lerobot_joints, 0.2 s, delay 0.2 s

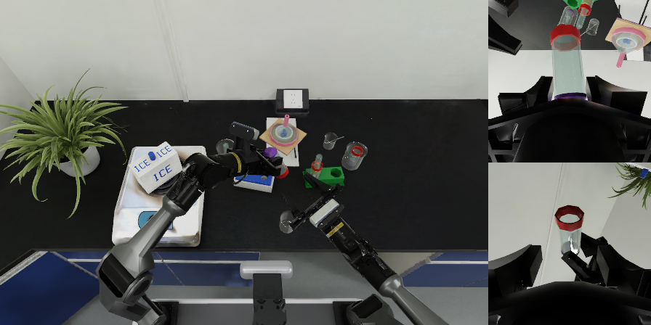R joints 28 55 -29 -20 -31 5, 268 -109 335, 78 61 14, -57 78 -26, 62. L joints -40 93 -105 -14 50 -7, 329 -38 381, 52 -68 -52, 62 72 -32, 39. Camera -117 17 998, 57 1 -82, 0 -100 -2
{"right_j1.pos": 27.9, "right_j2.pos": 55.4, "right_j3.pos": -29.1, "right_j4.pos": -20.0, "right_j5.pos": -30.7, "right_j6.pos": 4.9, "right_grip.pos": 72, "left_j1.pos": -40.2, "left_j2.pos": 93.2, "left_j3.pos": -104.8, "left_j4.pos": -14.3, "left_j5.pos": 49.8, "left_j6.pos": -6.6, "left_grip.pos": 45}

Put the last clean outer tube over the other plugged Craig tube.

{"right_j1.pos": 30.4, "right_j2.pos": 63.5, "right_j3.pos": -35.1, "right_j4.pos": -14.5, "right_j5.pos": -32.2, "right_j6.pos": -1.2, "right_grip.pos": 73, "left_j1.pos": -40.1, "left_j2.pos": 93.2, "left_j3.pos": -105.1, "left_j4.pos": -14.8, "left_j5.pos": 49.5, "left_j6.pos": -6.5, "left_grip.pos": 0}
